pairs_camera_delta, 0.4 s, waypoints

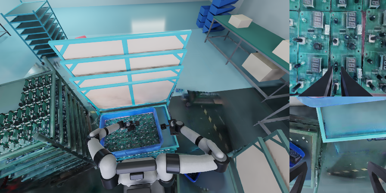R 243 295 1041, 3 59 81, -7 -80 59, 89. L -109 341 1246, 45 49 75, 16 78 -60, 11. Camera 1218, -2 -62 -79

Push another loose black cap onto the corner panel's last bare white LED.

R: position x=+0 y=+0 z=+0 | L: position x=+2 y=+3 z=+8 rotation rx=+0.3 ry=+0.3 rz=+0.1 grip=-1
